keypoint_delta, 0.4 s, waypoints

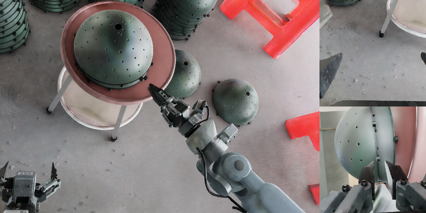R 217 677 321, -68 14 72, 10 99 -9, 16. L -58 813 133, -2 59 81, 100 -2 3, 101. Camera 1028, 31 88 36, 94 -33 0

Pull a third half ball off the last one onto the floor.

R476503520502492503501501502
